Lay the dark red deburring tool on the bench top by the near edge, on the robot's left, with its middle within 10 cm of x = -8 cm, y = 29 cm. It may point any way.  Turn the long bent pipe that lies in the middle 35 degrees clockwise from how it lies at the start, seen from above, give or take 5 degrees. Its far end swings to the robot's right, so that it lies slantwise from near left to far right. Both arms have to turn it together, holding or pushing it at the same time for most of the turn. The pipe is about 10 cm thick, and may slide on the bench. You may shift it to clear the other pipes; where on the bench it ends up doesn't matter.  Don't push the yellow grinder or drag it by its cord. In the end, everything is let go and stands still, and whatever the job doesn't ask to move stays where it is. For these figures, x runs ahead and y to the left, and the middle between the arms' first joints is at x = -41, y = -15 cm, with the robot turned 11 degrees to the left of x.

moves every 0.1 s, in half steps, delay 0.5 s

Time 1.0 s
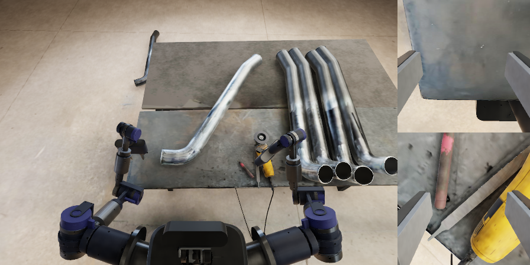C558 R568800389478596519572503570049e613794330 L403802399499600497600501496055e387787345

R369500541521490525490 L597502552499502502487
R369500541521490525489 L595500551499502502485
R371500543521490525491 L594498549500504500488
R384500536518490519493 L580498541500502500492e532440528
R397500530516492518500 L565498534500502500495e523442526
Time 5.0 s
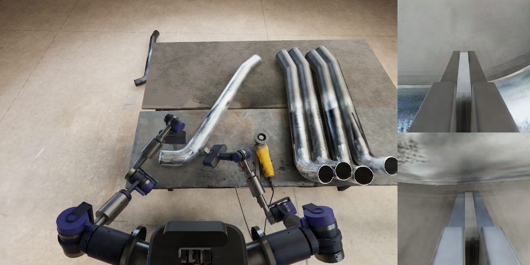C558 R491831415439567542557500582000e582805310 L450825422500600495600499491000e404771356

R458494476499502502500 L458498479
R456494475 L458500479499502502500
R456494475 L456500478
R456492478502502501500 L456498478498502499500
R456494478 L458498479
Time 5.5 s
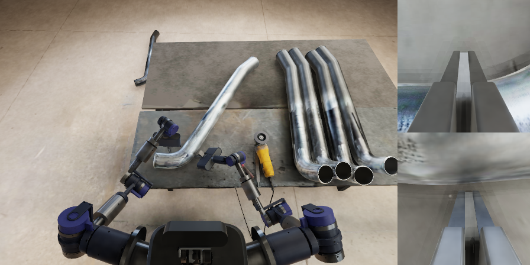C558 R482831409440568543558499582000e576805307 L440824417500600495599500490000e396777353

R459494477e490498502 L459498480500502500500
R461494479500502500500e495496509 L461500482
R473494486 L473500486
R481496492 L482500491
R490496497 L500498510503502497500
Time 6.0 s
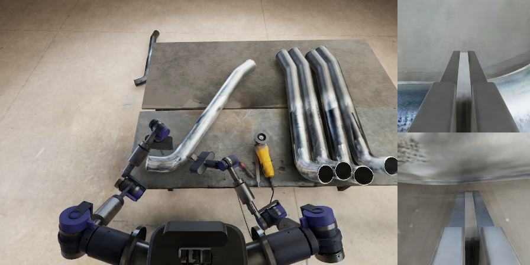C558 R471830403441568544559500581000e570804304 L429823412500600495599500488000e388782350

R497496500e514500514 L513498526505502494500
Re517500517 L529496554512500489500
R500498503 L542492582518500484500
L554490602525502479500
L562488614527500476500
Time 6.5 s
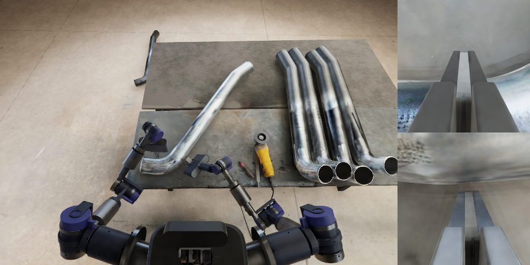C558 R465830399442568544560499580000e568804305 L423823409500600495599500487000e383784349

L572492612528500474500
Re516500515 L581496606530502473500
Re519500518 L587502603530500473500
L588502601530500473500
L591502601530502473500
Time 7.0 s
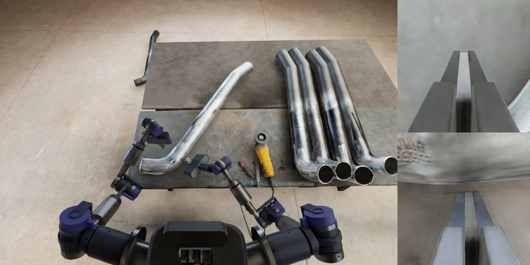C558 R464830399441568544560500580000e570804306 L434821431516598513598486485000e385782351

L589502600527500473500
L581500588524500476500
L571500578523500478500
Re513498513 L549500554515500484500
Re513498513 L532500533510500490500
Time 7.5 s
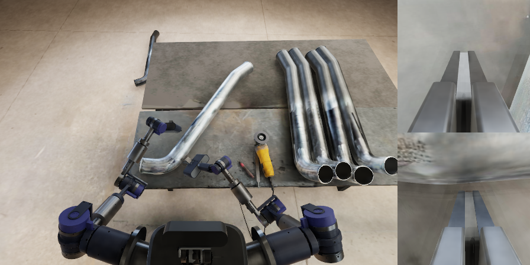C558 R464830400441568544560500580000e572804308 L455822456537586536592469478000e390780353

L515498517505500497500
L505500504
hold
hold
hold
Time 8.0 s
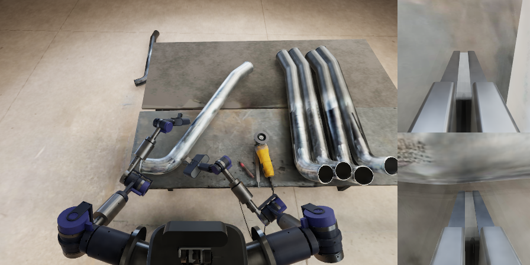C558 R464830399441568544560500580000e573804309 L472822476552569551585457471000e397776355

hold
hold
hold
L505500497
L512500492
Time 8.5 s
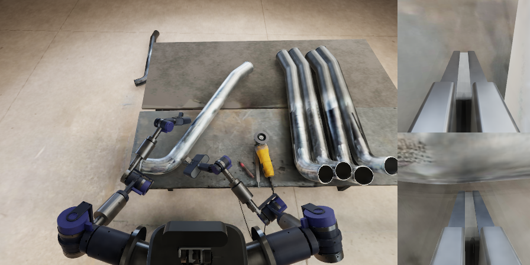C558 R464830399441568544560499580000e573804310 L473822477553567552585457470000e399775355

L518500487
L524500483
L521500486
L513500490
L511500493
L511502493
R496498502e504498511 L504500495500502500500
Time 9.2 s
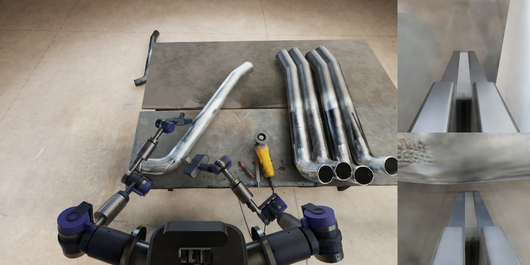C558 R464830399441568544560500580000e573804310 L477821475553567552585456470000e400776354

R492498501500502500500e503496512 Le487496507
R489498501 L497500500500504500500e484496507
R486498502 L496500499
R483498502500502500500 L498498499498504499500
R480498502 L498500496498506499500
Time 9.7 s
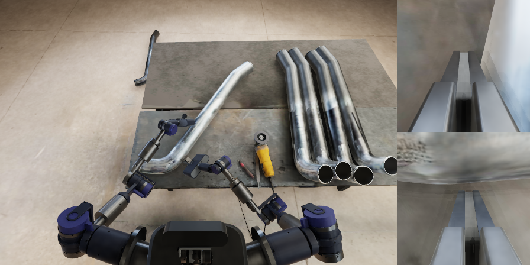C558 R464830400441568544560500580000e573803310 L480821474553567552585457470000e400776354

R478496502500502500500 L498496496500506497500
R475496503500504500500 L499498494498506499500
R472494503 L499498494500508500500
R472494503502504501500e491490518 L498496496500508500500
R469494503e491488521 L497496495498508499500
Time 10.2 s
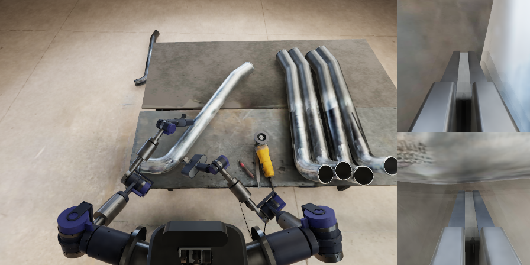C558 R461830400443568545561499579000e571802312 L478822474555567550584457466000e398776355

R469496506500502500500 L498494493498508499500
R467496507500504500500 L498494493500508497500
R467494507 L498494493500508497500
R467494507502504501500e482484519 L496494492498508499500
R468496508e484482523 L495494493500510500500
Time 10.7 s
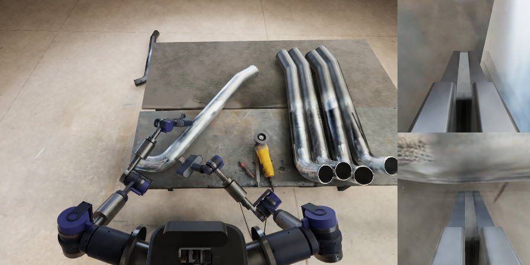C558 R454829400444568547564500577000e567800314 L477821472558568546582457461000e397775356

R470496509501502498500 L497494495500510500500
R468494508501504498500 L496494492498508499500
R468494508 L496494492500508497500
R468496508502504501500e484480523 L496496492500508497500
R470496509e486478527 L496494492498508499500
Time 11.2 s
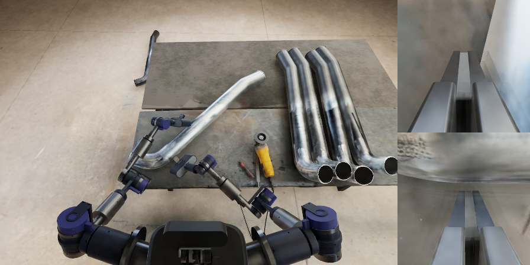C558 R445829401445568548566501575000e560796318 L476821470562568541577457453000e394774357

R470494509503502500500 L496494492498508499500
R470496509 L495494491498508499500
R467496509501504498500 L496496489500508500500
R470496509e475470521 L496496489500508500500
R468494508502504501500e480470525 L495494491498510499500
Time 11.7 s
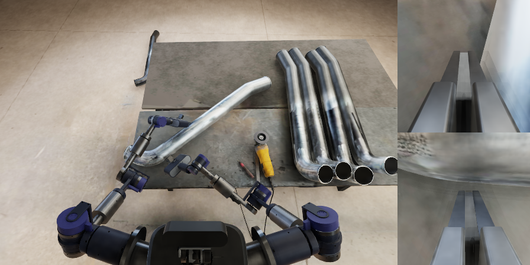C558 R438829403447568550569501572000e555792321 L474820469565567536574457448000e393773358

R470494512 L495494491498510499500
R471496510501502498500 L496494489498508499500
R475496508 L495494491498506499500
R478496508503504500500 L496496492498506499500
R482498506 L498496493
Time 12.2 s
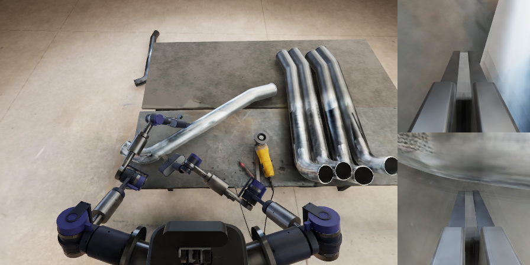C558 R429828405448568552572501570000e548785324 L472819466567568530569457441000e391772359

R485498506e488482511 L498496493501504498500
R491498505e494484513 L499498494
R493496505
R497498503
hold
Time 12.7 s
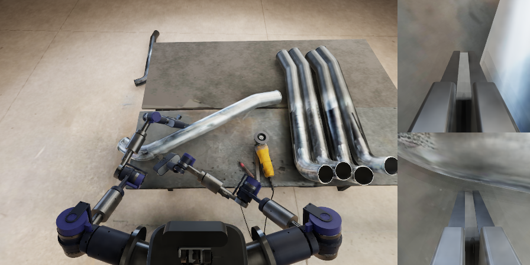C558 R423828406450568554574501568000e542780326 L471818464569568525565457437000e390770361

hold
hold
R513492493500500500514 L490490502
R524484483500500500506 L482484506
R554478471497502497500 L461468510499500502500
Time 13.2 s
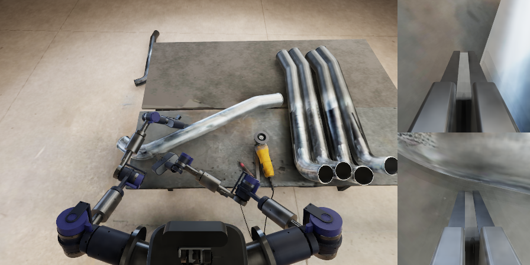C558 R421828407450568554574501568000e541778328 L470818463570567525564457436000e389770361

R579470466 L440458514499498504500
R610476475491504492510 L427450508502494510500
R629478486488504490510e585530525 L422448502503492512500
R637478492488506490510e586522530 L420452497503492515500
R640480494486506489507 L417452495503492518500
R639480496486506489509 L418452493505492519500
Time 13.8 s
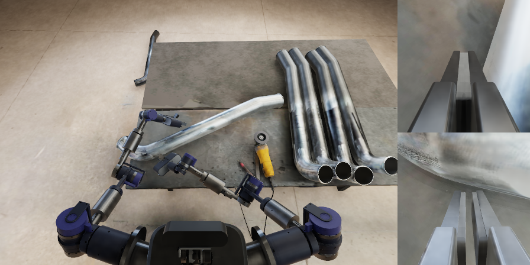C558 R428821403450567554573501568004e547783328 L466813464570568524564457436000e386769361

R638478498486506489507 L419450492503490518500
R639480496486504489509 L424452493503490518500
R639480496486504489507 L427454495503492518500
R641488490487506487509 L447470496501494511500
R639494486487506487507e564510497 L466478498502496507500e494498501
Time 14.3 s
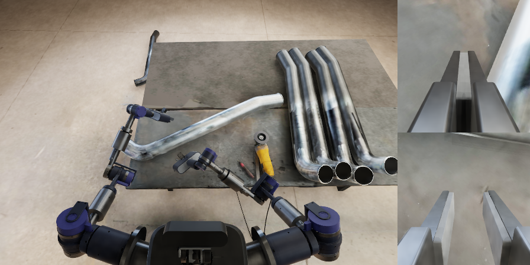C558 R464813399459578548577501564025e570790333 L443797464557576531574469441000e374769362

R639500483486504489508e566512491 L484490497e503502500
R639502480486504492506 L498498499
R640504482488506490508 L500500500
R640506482488506490507
R639504480488504490509
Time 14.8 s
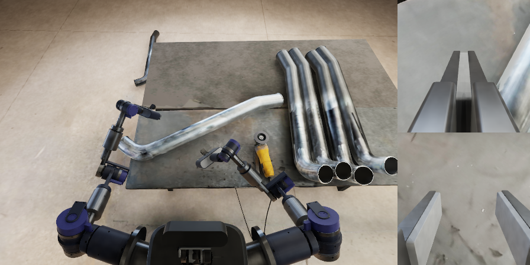C558 R500808397469587539579501561041e588792336 L427788463545582536581480446000e367767363

R640504482488504490507
R627502482488504490506
R613502483489504491505
R580504490492504494500
R555504493497502495500e523500488
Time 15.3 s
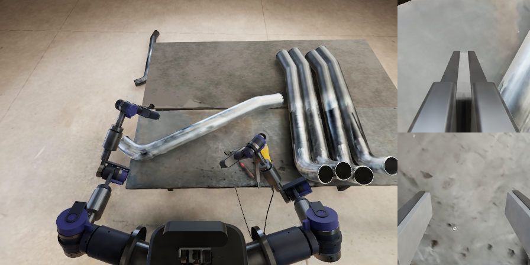C558 R536808391478593530582501558057e607793333 L427788463544582537582480446000e367767362

R525502494e506504492
R508502496
hold
hold
R501508498502502501500
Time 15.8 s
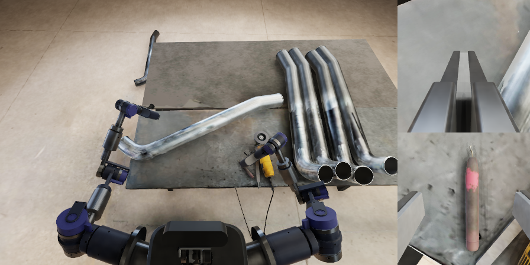C558 R560809388484596523583500556064e622791331 L427788463544582537582480446000e367767362

R501516498505502504500
R503534500512500510495
R506548499518500512495
R508566496522502515490
R507576495525502517490
R509570492518500512491
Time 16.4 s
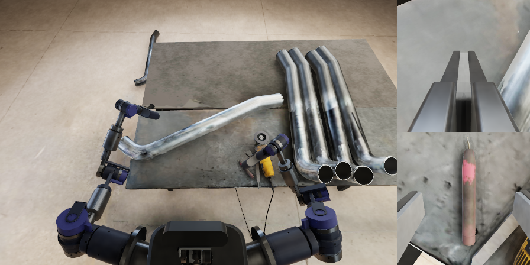C558 R561810387483595525583500555064e625794324 L427788463544582537582480446000e367767362

R509560489512500507494
R506540492507500503500
R505528494503500503500
R501512498502500501495
R503506497500500500495
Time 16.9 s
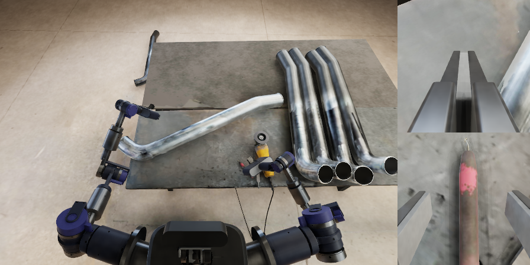C558 R561824388472586542584501555051e636799303 L427788463544582537582480446000e367767362

R501502498500500500490
R500500500500500500490
R500502500498500499490
R501502498498500499490
R500500500500500500490
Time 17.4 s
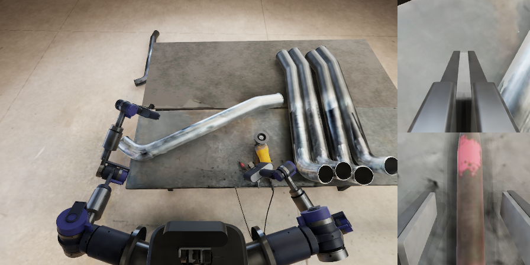C558 R562831387469583547583500555045e641800291 L427788463544582537582480446000e367767362

R500500500500500500490
R500500500500500500490
R500500500500500500490
R500500500500500500490
R500500500500500500495
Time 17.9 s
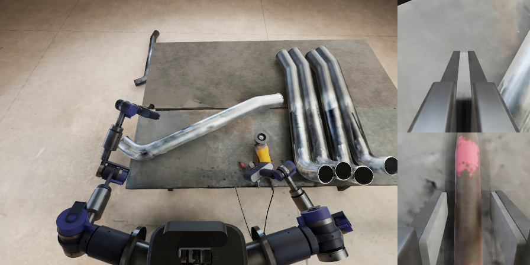C558 R562831387469583546583500555027e641800291 L427788463544582537582480446000e367767362

R500500500500500500495
R496490502500500500495
R489480504500500500505
R480462509
R472446513
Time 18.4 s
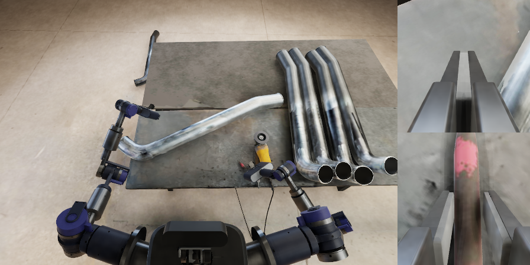C558 R562831387469583546583500555020e641800292 L427788463544582537582480446000e367767362

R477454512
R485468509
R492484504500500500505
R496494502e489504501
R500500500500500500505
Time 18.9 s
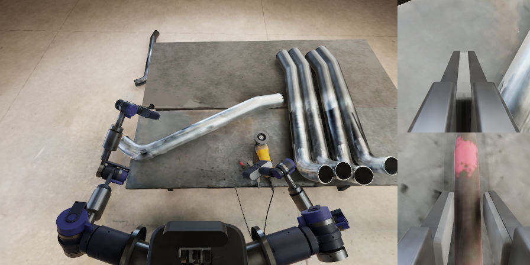C558 R559824388470583546584500555020e638800296 L427788463544582537582480446000e367767362

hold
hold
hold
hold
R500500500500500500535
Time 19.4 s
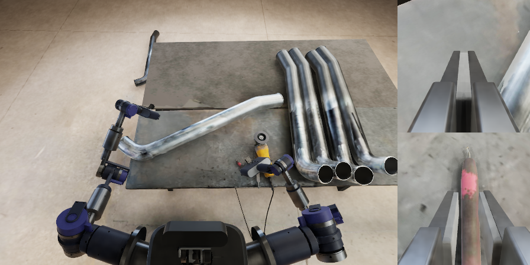C558 R557820389469583546583500555012e634801302 L427788463544582537582480446000e367767362

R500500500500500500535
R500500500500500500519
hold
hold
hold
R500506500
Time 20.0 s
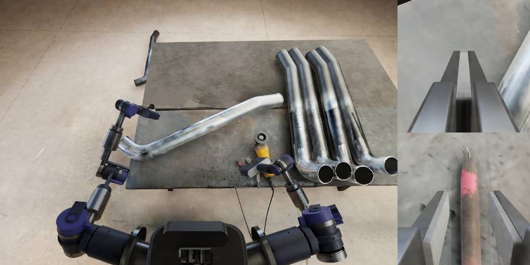C558 R557820389469583546583500555046e634801301 L427788463544582537582480446000e367767362

R501512498
R501526498
R504536498
R505542497
R505542497
R503530497
R501520498
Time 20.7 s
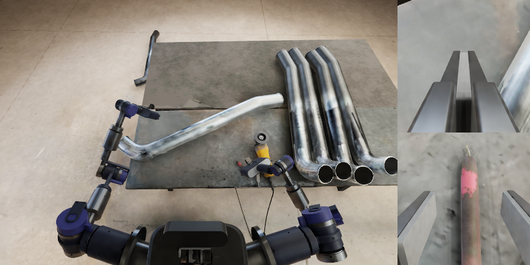C558 R557822389469583547584500555046e634801300 L427788463544582537582480446000e367767362

R500510500500500500493
R500502500500500500493
R500500500500500500486
R500500500500500500486
R500500500500500500486
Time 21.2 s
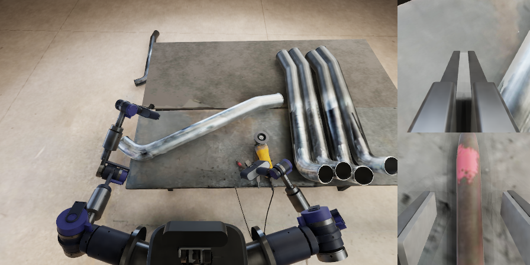C558 R558830389469583547584500555046e636802295 L427788463544582537582480446000e367767362

R500500500500500500486
R500500500500500500486
R500500500500500500489
R500500500500500500490
R500500500500500500493
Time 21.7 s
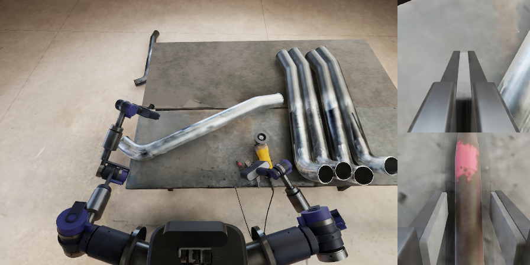C558 R558831389469583547584500555024e636802294 L427788463544582537582480446000e367767362

hold
R496490502
R489480504
R480460509
R473446512
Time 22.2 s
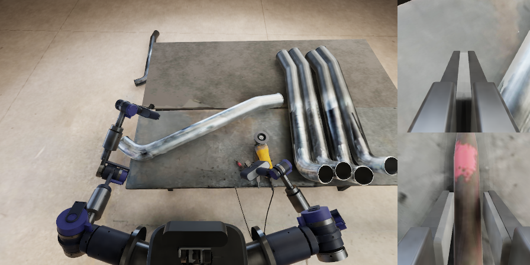C558 R558831389469583547584500555020e635802295 L427788463544582537582480446000e367767362

R476452511
R483468509
R492484504
R497494503
R500500500
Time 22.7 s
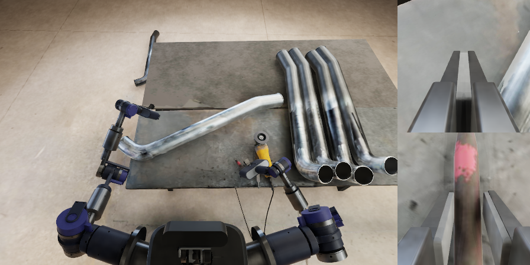C558 R555824390470583546584500555020e633802299 L427788463544582537582480446000e367767362

hold
R487500500
R476500501500498500490
R449498500500492500490
R430498501500490500490
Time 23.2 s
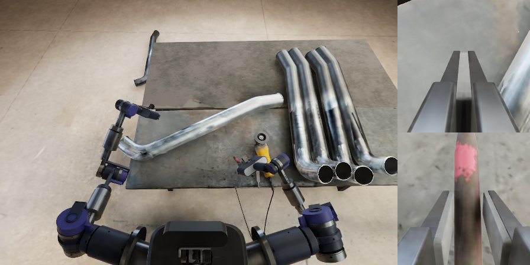C558 R552820391469583546583500555020e628802305 L427788463544582537582480446000e367767362

R402494501502486501490
R382494503502482501490
R368494502500480500490
R361494501500480500490
R358492501500480500490
R359492500500480500490
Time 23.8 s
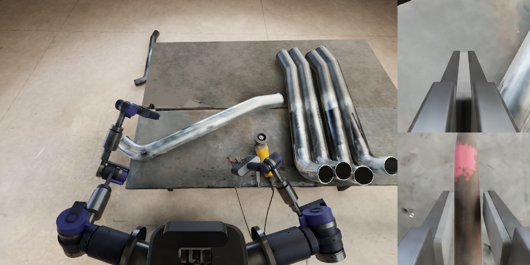C558 R540820391467583545580500560020e621803309 L427788463544582537582480446000e367767362

R359492500502480501490e398482528
R359492500500482503490e397478523
R359496487500484503490
R362500477502486501490
R364504468502486501490
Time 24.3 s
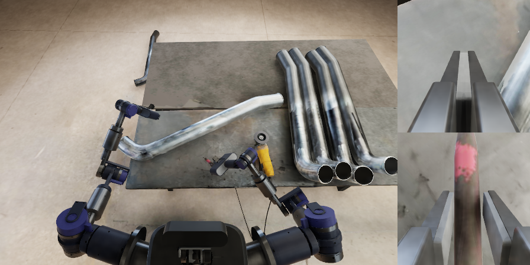C558 R502819392459583537567500574020e595801321 L427788463544582537582480446000e367767362

R365504464502488504490
R365504461502490504490
R365504461500488503490
R365504461502488501490
R365504461503490503490
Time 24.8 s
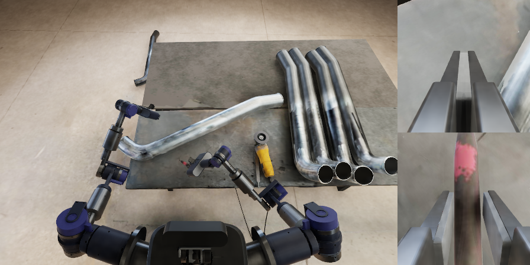C558 R470820389454583532557501582020e573796325 L427788463544582537582480446000e367767362

R374510466502490504490e428448507
R383516473500490503490e431442509
R416528497
R437536506
R463534508
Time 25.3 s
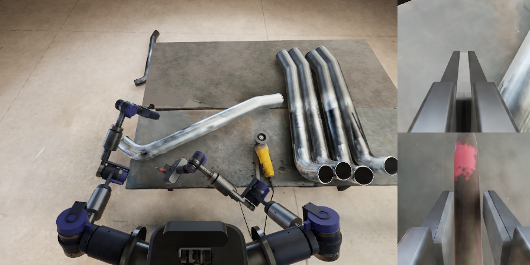C558 R432822379448581528548501588020e549786324 L427788463544582537582480446000e367767362

R479522514
R491508508
R499502504e500498503
hold
hold
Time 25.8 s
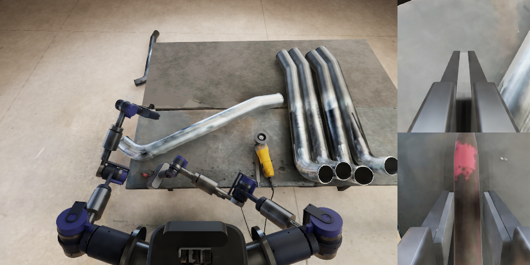C558 R411830377446580526544501590020e536774327 L427788463544582537582480446000e367767362

R500500500502500501523
R500500500502500501523
R500500500500500500511
hold
hold
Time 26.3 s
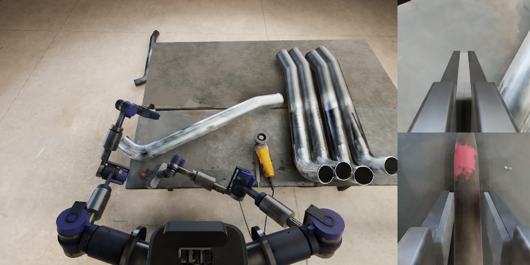C558 R409831378446580526544501590020e536770332 L427788463544582537582480446000e367767362

hold
R507492498
R512482494
R523460490500500500508
R532442485502502501508
R535426485503504503508e530524504
R537416483502504504506e524522499
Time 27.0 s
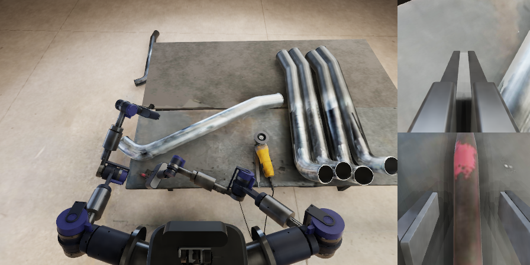C558 R410830378446580526544501590043e538771332 L427788463544582537582480446000e367767362

R531420484501506506505
R526428487502506504500
R516450493
R511468496502502501500
R506484499e499508492
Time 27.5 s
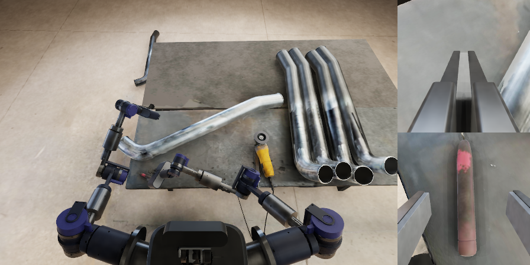C558 R417814373445579528546500589056e543774335 L427788463544582537582480446000e367767362

R502496501e499508489
hold
hold
hold
hold
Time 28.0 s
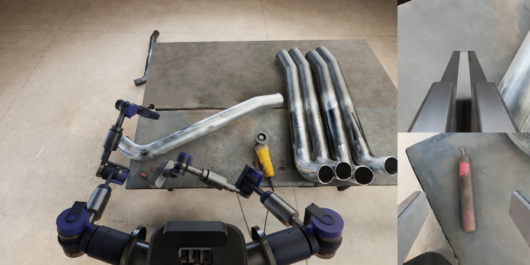C558 R422803372444577531549500587059e546775336 L427788463544582537582480446000e367767362

hold
hold
hold
hold
hold
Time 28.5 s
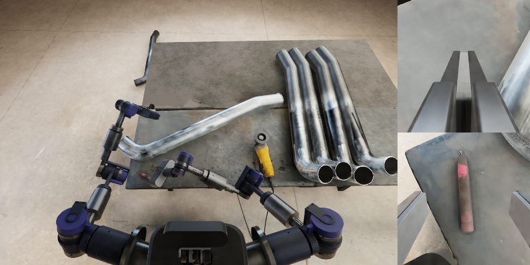C558 R422802372444577531549501587059e546775335 L427788463544582537582480446000e367767362

hold
hold
hold
hold
hold
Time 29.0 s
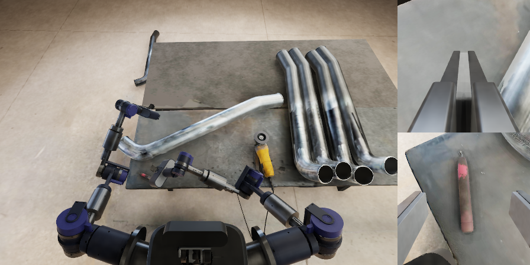C558 R422802372444577531549501587059e546775335 L427788463544582537582480446000e367767362

done
